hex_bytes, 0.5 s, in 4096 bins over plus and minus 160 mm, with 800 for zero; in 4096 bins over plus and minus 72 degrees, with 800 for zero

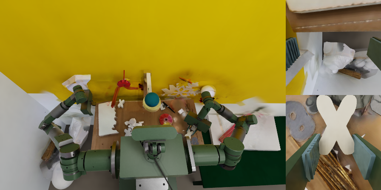R 336 1058 330, -17 95 -26, -83 1 55, 40. L -380 1041 497, 0 100 3, 6 3 -100, 86. Camera 1094, 0 86 51, 100 0 0

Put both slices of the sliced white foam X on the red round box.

863A8F6D57417F3A5B987800800800800800800009
